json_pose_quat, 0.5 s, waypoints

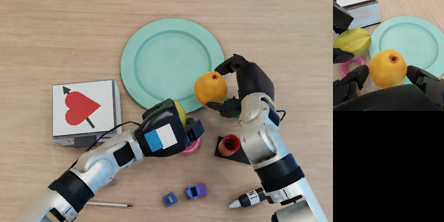R 372 -82 92, 17 67 -73, 96 -27 -3, 63, tips -11 43 136, -13 116 130, -46 39 61. L 300 3 71, 51 -16 -85, 4 -98 21, 49, tips 5 55 126, 6 113 132, 44 45 57. Camera 145 10 728, 27 1 -96, -1 -100 -2
{"right": {"position": [0.372, -0.082, 0.092], "rotation": [0.233, -0.744, -0.557, -0.288], "gripper": 0.063, "thumb": [-0.011, 0.043, 0.136], "index": [-0.013, 0.116, 0.130], "middle": [-0.046, 0.039, 0.061]}, "left": {"position": [0.300, 0.003, 0.071], "rotation": [0.097, 0.960, 0.045, 0.260], "gripper": 0.049, "thumb": [0.005, 0.055, 0.126], "index": [0.006, 0.113, 0.132], "middle": [0.044, 0.045, 0.057]}}

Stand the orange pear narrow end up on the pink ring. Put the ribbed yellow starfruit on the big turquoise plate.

{"right": {"position": [0.339, -0.098, 0.097], "rotation": [0.253, -0.642, -0.687, -0.227], "gripper": 0.042}, "left": {"position": [0.369, 0.021, 0.071], "rotation": [0.035, 0.928, 0.251, 0.273], "gripper": 0.036, "thumb": [0.006, 0.055, 0.126]}}
